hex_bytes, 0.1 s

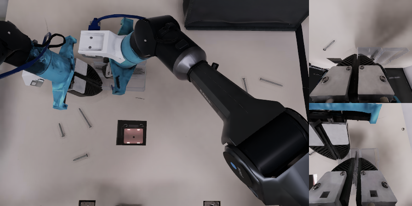R -120 652 280, -50 86 14, 9 -11 99, 10. L -150 664 230, 52 85 -4, 5 1 100, 2. Camera 692, -1 96 27, 100 1 0

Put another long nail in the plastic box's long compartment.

7A87F77B58037D1884E79800800800800800800FFF
